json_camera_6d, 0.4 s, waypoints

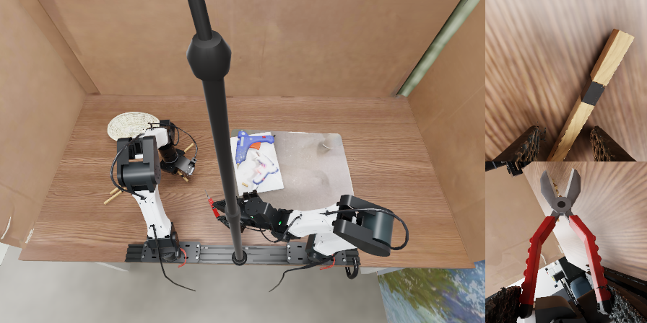R -82 171 896, -88 -6 48, 24 81 53, 57. L -277 35 1106, 1 51 86, -38 80 -47, 35. Camera 991, -1 -49 -87
{"right": {"position": [-0.082, 0.171, 0.896], "rotation": [0.419, -0.584, 0.696, 0.240, 0.810, 0.535], "gripper": 0.057}, "left": {"position": [-0.277, 0.035, 1.106], "rotation": [0.927, 0.317, -0.203, -0.376, 0.799, -0.469], "gripper": 0.035}}

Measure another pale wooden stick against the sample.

{"right": {"position": [-0.082, 0.171, 0.896], "rotation": [0.419, -0.584, 0.695, 0.240, 0.810, 0.535], "gripper": 0.055}, "left": {"position": [-0.277, 0.035, 1.106], "rotation": [0.927, 0.317, -0.203, -0.376, 0.799, -0.469], "gripper": 0.000}}
